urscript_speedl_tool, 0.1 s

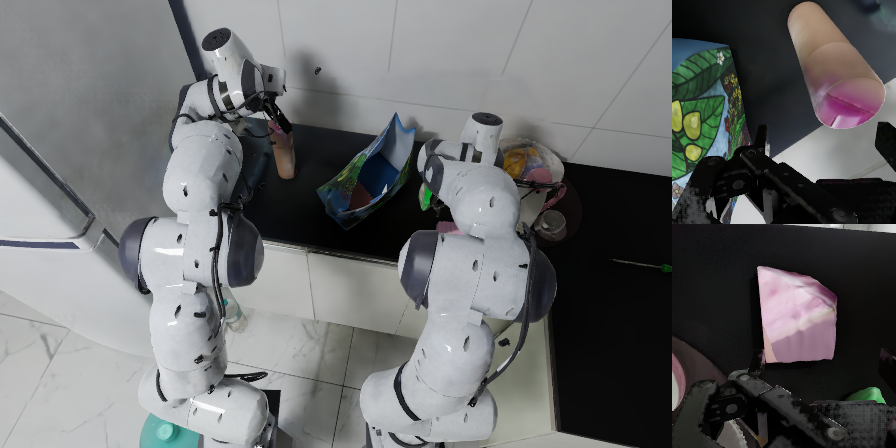R 331 985 642, -1 99 -12, -99 0 11, 88. L -163 815 853, 25 93 27, -59 -8 80, 82. Camera 1087, -1 85 53, 100 1 0

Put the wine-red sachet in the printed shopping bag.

speedl(in_tool([-0.028, -0.012, 0.023, 0.00, 0.06, 0.04]), a=5) # right
rq_move(0) # right
speedl(in_tool([0.019, 0.026, -0.001, 0.03, -0.03, -0.06]), a=5) # left
rq_move(15) # left
